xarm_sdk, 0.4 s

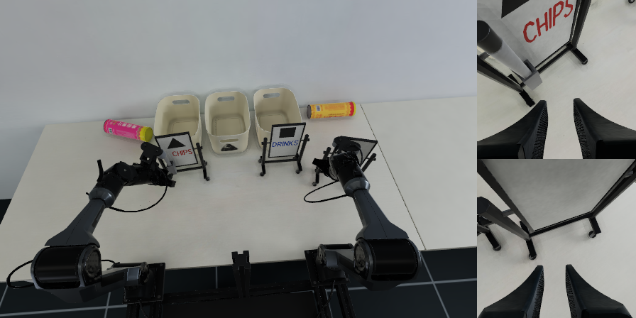R 259 -369 173, 37 -28 -89, -56 -83 2, 22. L 311 213 173, 44 -34 -83, -55 -84 5, 25. Camera -152 -21 941, 55 -2 -84, -8 -100 -3
right.set_servo_cartesian([259.1, -368.6, 172.9, 178.7, -27.6, -33.7])
right.set_gripper_position(177)
left.set_servo_cartesian([311.1, 212.5, 173.0, 176.3, -33.6, -31.1])
left.set_gripper_position(198)

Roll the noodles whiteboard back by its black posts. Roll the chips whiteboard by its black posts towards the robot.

right.set_servo_cartesian([300.9, -324.4, 161.3, 178.8, -36.4, -56.2])
right.set_gripper_position(209)
left.set_servo_cartesian([356.4, 279.1, 159.5, 180.1, -39.3, -40.9])
left.set_gripper_position(207)
